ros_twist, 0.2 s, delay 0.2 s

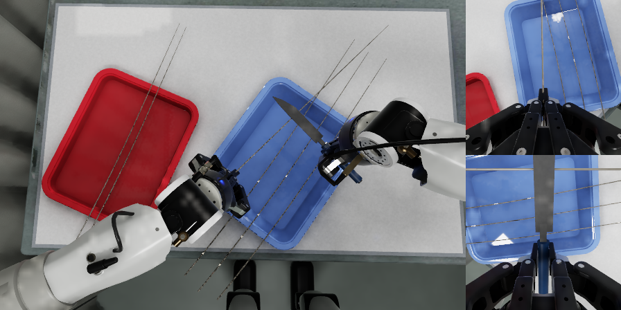R 403 -59 165, 4 15 -99, 72 -69 -7, 15. L 355 120 152, 32 -29 -90, -72 -69 -4, 3. Camera 290 113 837, 15 1 -99, 2 -100 -1

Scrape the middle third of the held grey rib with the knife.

right_twist: {linear: {x: 0.034, y: -0.031, z: -0.003}, angular: {x: 0.03, y: 0.02, z: -0.01}}
right_gripper: {position: 0.000}
left_twist: {linear: {x: 0.000, y: 0.000, z: 0.000}, angular: {x: 0.00, y: 0.00, z: 0.00}}
left_gripper: {position: 0.000}
